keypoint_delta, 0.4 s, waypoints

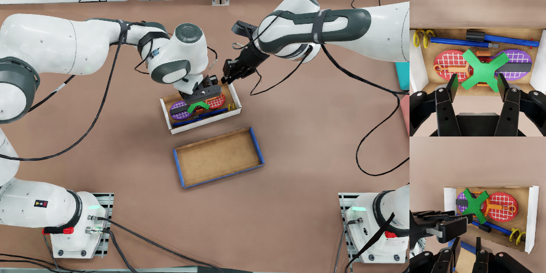R 41 843 499, -59 79 -19, 75 62 23, 26. L -59 924 480, 2 100 -1, -95 2 -30, 62. Camera 1036, -4 94 33, 100 4 0

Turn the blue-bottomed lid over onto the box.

R500500500496497499503502501 L463487420488499500498503501
